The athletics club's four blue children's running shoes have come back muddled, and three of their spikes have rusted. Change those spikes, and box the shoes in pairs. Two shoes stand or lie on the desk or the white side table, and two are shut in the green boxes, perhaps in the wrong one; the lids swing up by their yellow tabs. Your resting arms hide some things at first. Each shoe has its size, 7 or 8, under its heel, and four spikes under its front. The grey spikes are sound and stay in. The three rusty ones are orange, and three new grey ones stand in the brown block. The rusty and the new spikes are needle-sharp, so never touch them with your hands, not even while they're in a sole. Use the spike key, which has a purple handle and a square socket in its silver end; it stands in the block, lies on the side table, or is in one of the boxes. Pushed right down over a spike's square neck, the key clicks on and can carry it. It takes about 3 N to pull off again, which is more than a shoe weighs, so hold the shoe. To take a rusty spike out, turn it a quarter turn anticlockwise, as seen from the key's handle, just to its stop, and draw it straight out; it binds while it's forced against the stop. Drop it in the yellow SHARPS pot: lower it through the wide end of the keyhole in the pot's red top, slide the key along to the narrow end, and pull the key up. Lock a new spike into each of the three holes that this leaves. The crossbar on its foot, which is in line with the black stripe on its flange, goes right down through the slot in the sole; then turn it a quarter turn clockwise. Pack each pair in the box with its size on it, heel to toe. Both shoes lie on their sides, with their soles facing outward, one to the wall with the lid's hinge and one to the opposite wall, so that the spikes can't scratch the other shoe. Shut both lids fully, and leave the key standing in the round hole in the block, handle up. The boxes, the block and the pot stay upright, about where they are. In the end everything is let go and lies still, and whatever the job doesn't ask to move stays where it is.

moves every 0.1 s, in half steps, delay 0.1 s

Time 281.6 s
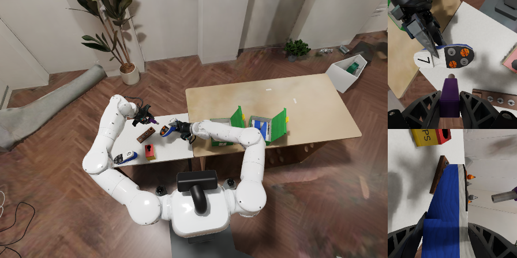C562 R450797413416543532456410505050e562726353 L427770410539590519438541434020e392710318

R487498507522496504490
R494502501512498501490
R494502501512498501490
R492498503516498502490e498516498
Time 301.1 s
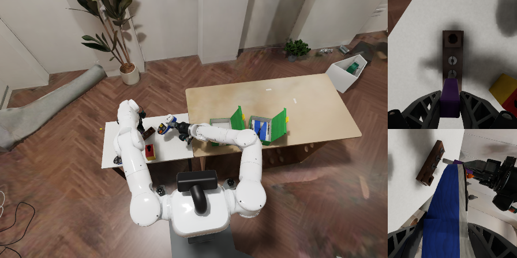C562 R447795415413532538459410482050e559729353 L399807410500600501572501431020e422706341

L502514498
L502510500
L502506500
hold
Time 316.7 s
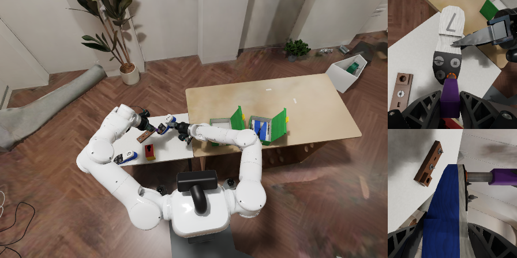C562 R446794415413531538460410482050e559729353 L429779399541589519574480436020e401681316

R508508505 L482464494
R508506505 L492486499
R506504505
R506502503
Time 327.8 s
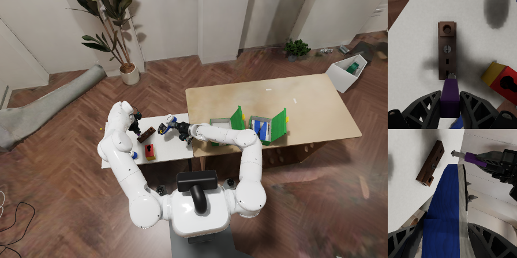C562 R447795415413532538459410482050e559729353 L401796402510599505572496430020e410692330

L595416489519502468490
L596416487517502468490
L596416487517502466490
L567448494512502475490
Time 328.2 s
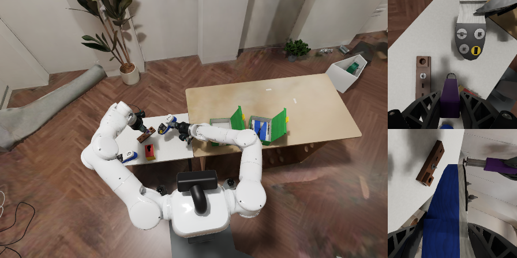C562 R447795415413532538459410482050e559729353 L419780399532593516569488429020e403683320

L538478500507502489490
L524496502505500494490
L522496502505500494490
L518498502503500494490
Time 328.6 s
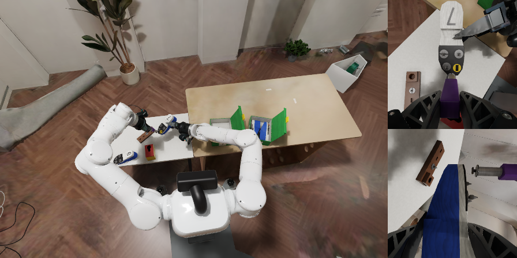C562 R447795415413532538459410482050e559729353 L425778399538591519568487428020e400681316

L518496504
L518498504503500494490
L516500502
L510502499
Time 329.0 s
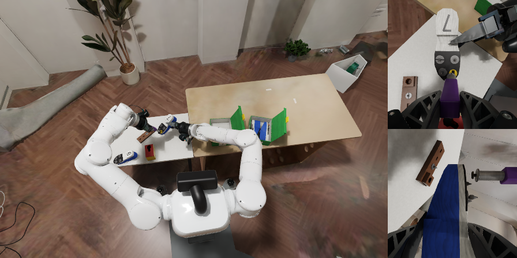C562 R447795415413532538459410482050e559729353 L428778399540589520568486428020e400681315

L506500501
hold
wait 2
L506504505
L506508505500502498490
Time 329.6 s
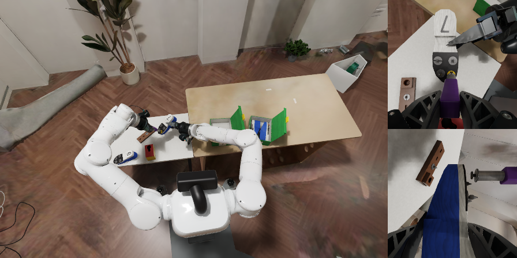C562 R447795415413532538459410482050e559729353 L429778399541589520568485428020e400681315

L506512505
L506514505
L506510503
L506508503
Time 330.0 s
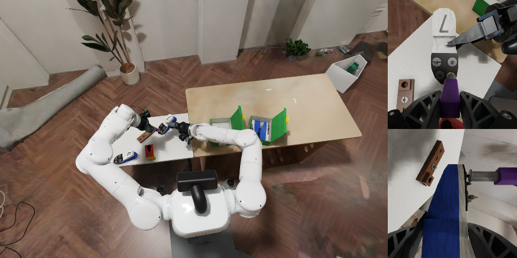C562 R447795415413532538459410482050e559729353 L430780400541589520567485427020e400683317

L506510505
L506510503
L504504502
hold
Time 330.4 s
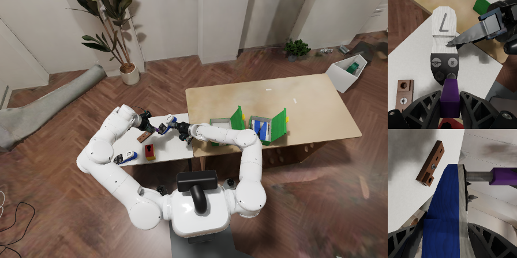C562 R447795415413532538459410482050e559729353 L430781400541589520567485427020e400683317

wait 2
L502500502508516503490
L502500502514530505490
L500500500516534506490
L502500500515534508490
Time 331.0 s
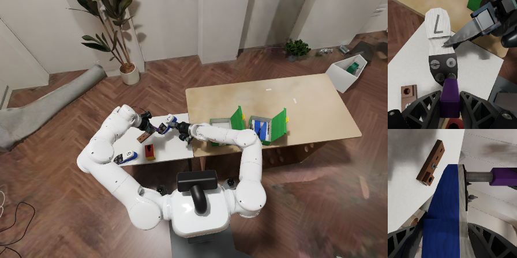C562 R447795416413532539459410482050e559729353 L430781401542589520554493416020e400683318

L502500500515534508490
L502500500515536508490
L502498500515536508490
L502498500515534508490
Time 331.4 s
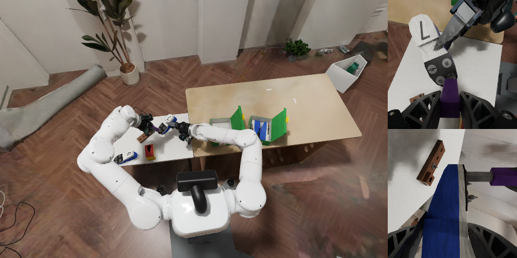C562 R447795416413532539459411482050e559729353 L430781401542589519531506405020e401683318

L502498500515534508490
L502498500515536508490
L502498500515536508490
L502498500516534506490
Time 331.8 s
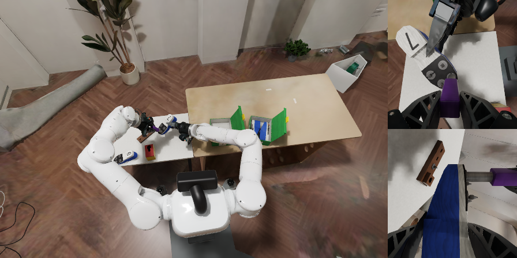C562 R447795415413532538459410482050e559729353 L430781401541589519506518402020e401683318

L504500500516534506490
L504500500515534508490
L504500500515536508490
L504500500515536508490
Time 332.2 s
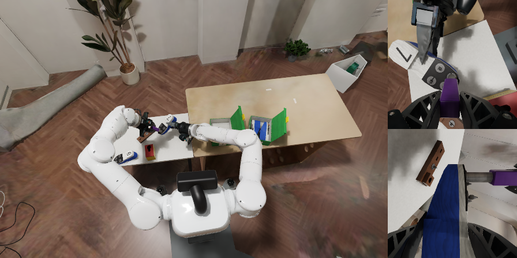C562 R447795415413532538459410482050e559729353 L430781401541589519480529406020e401683318

L504500500516534506490
L504500498516534506490
L504500498513534507490
L504500498513536507490
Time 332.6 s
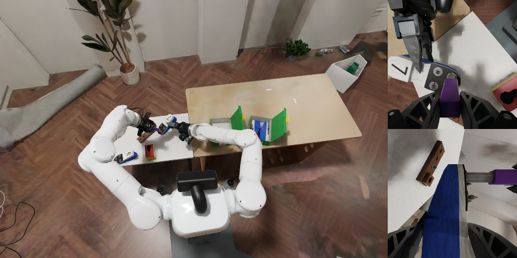C562 R447795415413532538459410482050e559729353 L430781401541589518456537418020e401683319

L504500500516536506490
L506500499516534506490
L506500499516534506490
L506500499516536506490
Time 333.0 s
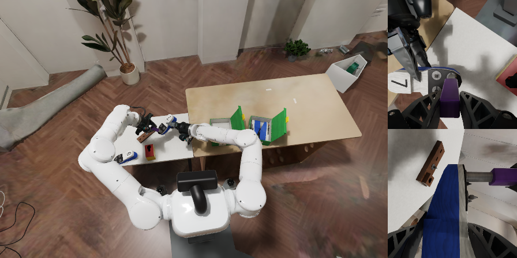C562 R447795415413532538459410482050e559729353 L430781401540590518434542437020e401683319

L504496498504512500490
L502492496494488495490
L496484496494488495490
L495476493
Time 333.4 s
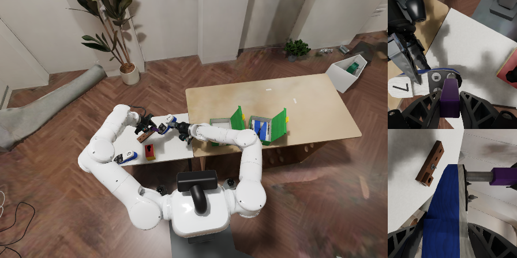C562 R446794415413531538460410482050e559729353 L430780401541590518434542437020e400683317

R504504500 L489462491e484496476
R504506502 L485452490e479494472
R502500500 L488466497
L496486502
